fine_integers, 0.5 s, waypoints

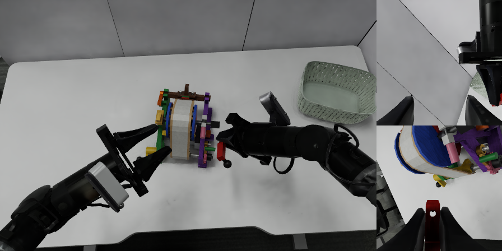R 281 -67 229, 36 63 -69, -40 -56 -72, 12. L 233 68 345, 51 -86 6, -59 -40 -70, 42. Camera 14 11 861, 43 0 -90, -4 -100 -2
28118,-6681,22937,-22388,6787,-2230,1154,23280,6752,34480,12639,-15993,21385,4158

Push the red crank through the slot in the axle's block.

19187,-2269,33831,-17891,5941,718,0,14799,4554,34988,6700,-19104,21618,4224
